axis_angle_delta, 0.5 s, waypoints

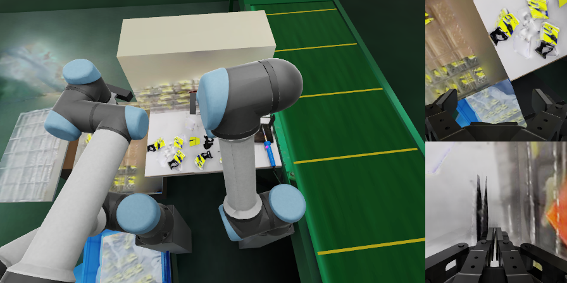R 519 -14 21, 43 -5 -90, 90 -9 44, 3. L 277 303 242, -1 0 -100, -43 -90 0, 85. Camera -157 4 924, 48 -2 -88, -7 -100 -1

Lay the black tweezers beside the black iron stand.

right position: -1.8 0.3 0.2; rotation: 0.39 -0.92 -0.05 0.2; gripper: 0.3
left position: -0.1 0.1 -0.1; rotation: -0.04 -0.49 -0.87 0.3; gripper: 8.4
